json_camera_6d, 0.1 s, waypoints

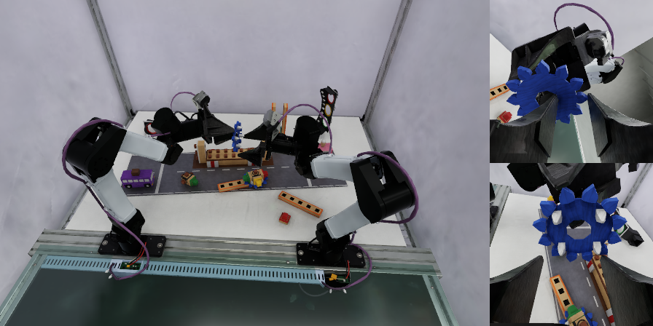R -2 -57 902, -98 -18 11, 21 -82 54, 71. L -40 -96 866, 97 -21 -15, -20 -27 -94, 36. Camera 819, -1 -73 -69
{"right": {"position": [-0.002, -0.057, 0.902], "rotation": [0.004, -0.549, -0.836, 0.214, -0.816, 0.537], "gripper": 0.071}, "left": {"position": [-0.040, -0.096, 0.866], "rotation": [-0.158, -0.940, 0.301, -0.205, -0.267, -0.942], "gripper": 0.036}}

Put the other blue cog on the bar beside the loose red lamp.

{"right": {"position": [-0.003, -0.071, 0.895], "rotation": [0.009, -0.500, -0.866, 0.219, -0.844, 0.489], "gripper": 0.070}, "left": {"position": [-0.040, -0.096, 0.865], "rotation": [-0.163, -0.944, 0.288, -0.211, -0.251, -0.945], "gripper": 0.000}}
